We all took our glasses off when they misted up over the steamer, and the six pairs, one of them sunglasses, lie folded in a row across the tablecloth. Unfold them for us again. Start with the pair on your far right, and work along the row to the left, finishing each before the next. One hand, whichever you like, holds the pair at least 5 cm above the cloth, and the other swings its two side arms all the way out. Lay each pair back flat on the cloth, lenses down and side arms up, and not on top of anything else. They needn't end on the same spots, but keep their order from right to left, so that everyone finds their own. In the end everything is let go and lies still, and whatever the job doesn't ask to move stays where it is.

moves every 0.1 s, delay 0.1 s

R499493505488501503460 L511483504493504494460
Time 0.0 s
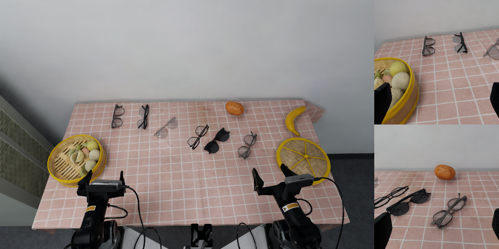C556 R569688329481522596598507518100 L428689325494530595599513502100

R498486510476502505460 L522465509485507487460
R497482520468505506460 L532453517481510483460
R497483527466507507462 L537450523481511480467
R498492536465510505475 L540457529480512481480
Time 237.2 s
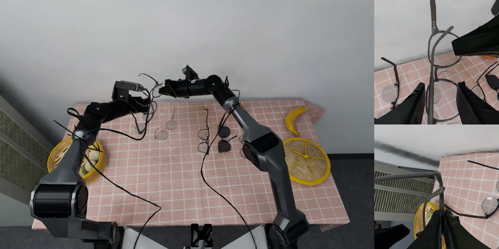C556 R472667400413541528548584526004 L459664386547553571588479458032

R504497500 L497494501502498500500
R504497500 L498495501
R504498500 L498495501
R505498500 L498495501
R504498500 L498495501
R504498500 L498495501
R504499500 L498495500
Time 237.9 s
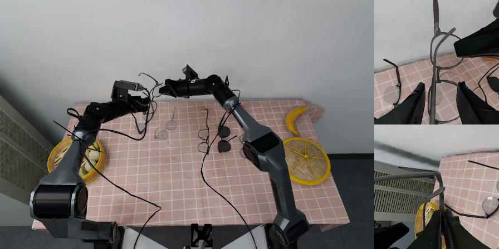C556 R472667400413541528548584526004 L459663386546552572589479459032

R504499500 L499496500
R504499500 L499498500
R504499500
R504498500
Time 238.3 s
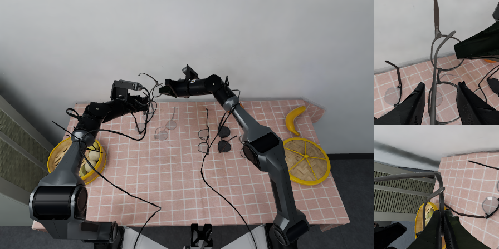C556 R472667400413541528548584526004 L458662386545552573589479459032

R504499500
R503499500
R502500500
hold
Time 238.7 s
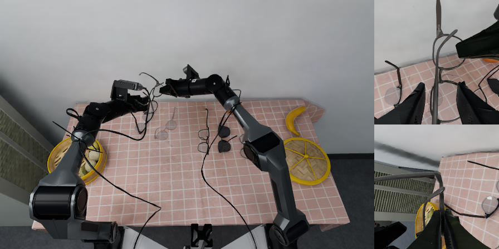C556 R473667400413541528548584526004 L458662386545552573589480459032

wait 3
L503506509500502498500
L506512517500503495500
L511516523500504495500
L515518526500503496500
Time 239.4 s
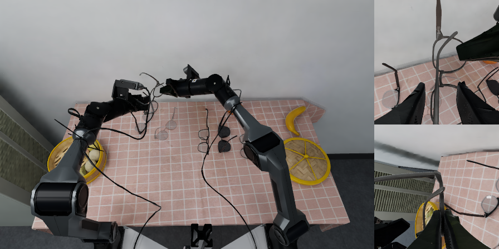C556 R473667400413542528548584525004 L460664389548550572588478458032

L513513521
L510509516
L509506512
L509506511
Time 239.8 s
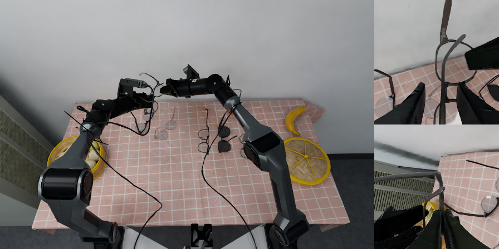C556 R474667400413542528549584525004 L462668395549549571587476457032

L507505508
L505504506
L503502504
L503502503
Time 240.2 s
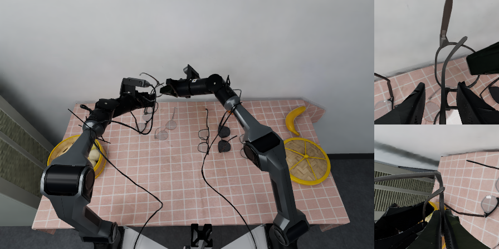C556 R474667400413542528549584525004 L463669396549549572587476457032

L503502503499501499474
L503502503499501500474
L503502503499501500488
L502503502
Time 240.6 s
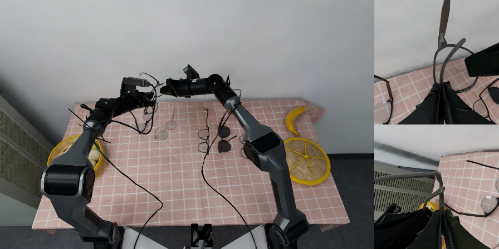C556 R474667400413542528549584525004 L464668397550549572587476456003

L501504502
L501504502
R500501500499500500497 L494495495
R499502500497501501497 L487487488
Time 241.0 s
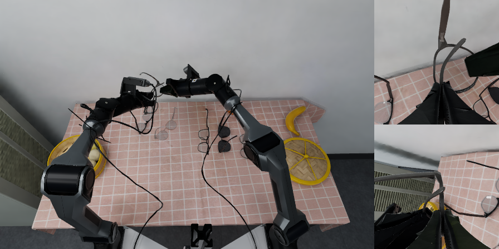C556 R474667400413542528548584525004 L464668397550549571587476456003

R499502500496502502497 L483483481498502500500
R500504502495503502497 L479480478498502500500
R501505502495503502497 L479486476497502500500
R500505503494503502497 L480491474496502500500
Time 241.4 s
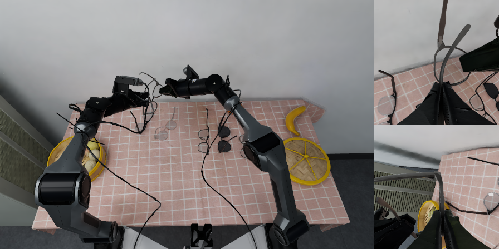C556 R473667399413542527548585522004 L459662391551550570586475455003

R500506503494503502497 L481497473496502500500
R500506502495503502497 L482500475497501500500
R500506503496502501497 L486504480497501500500
R500507503494503502497 L488505484501500498500
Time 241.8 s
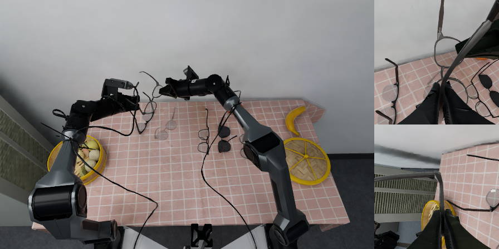C556 R473667398413542526547587516004 L454659383552551568585474455004

R500508504493504503497 L488505487504500496500
R501509504492505503497 L489505489505500495500
R500508504493504502497 L490504492505500495500
R500507505493504503497 L491503494506499495500
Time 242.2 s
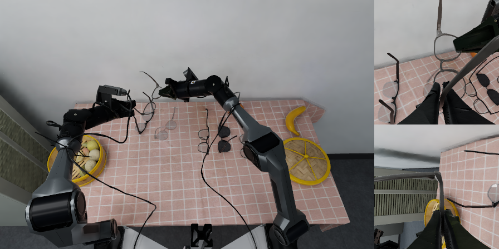C556 R472668398413542526546588510004 L451660379554547570584472454004

R499506504492505503497 L491502496508498494500
R501507505491506503497 L490502496508498493500
R502507507490507504497 L489502496509498493500
R504506508492506504497 L491502497506498495500
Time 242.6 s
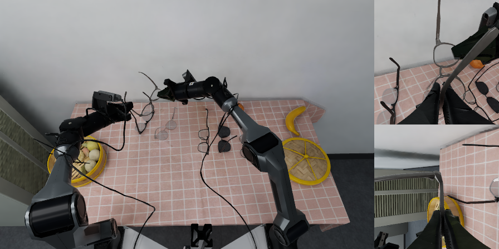C556 R471670396413543524545589504004 L449660377555537575583471453004

R505504510495506503497 L493503498503498497500
R507502512496505503497 L495503500
R507502512497505502497 L495503500
R507501512497505502497 L496503500
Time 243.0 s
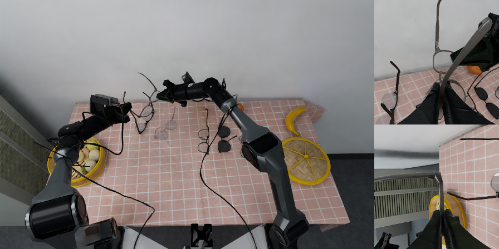C556 R470671395413543523545589500004 L448660377555532577583470453004

R507501512498505502497 L496503500
R507501512498505502497 L496503500
R507501512499505502497 L496503500
R507501512499505502497 L496504500
R507501513499505502497 L496503500
